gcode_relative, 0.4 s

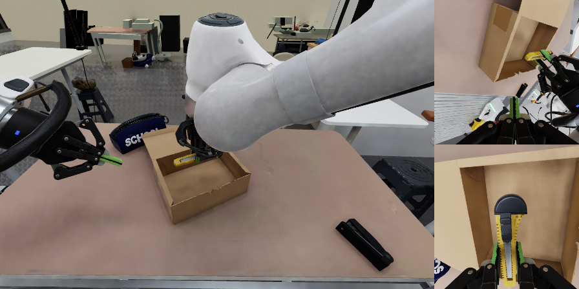R 428 56 128, 22 13 -97, -85 -45 -26, 25. L 317 219 203, 19 -76 -62, 64 -38 66, 0. Camera 28 15 484, 78 -3 -62, 0 -100 4

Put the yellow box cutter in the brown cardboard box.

T1 G91 G1 X4.8 Y5.5 Z-28.8 A0.0 B0.1 C0.0 S0.0
T2 G91 G1 X0.0 Y0.0 Z0.0 A0.0 B0.0 C0.0 S0.2
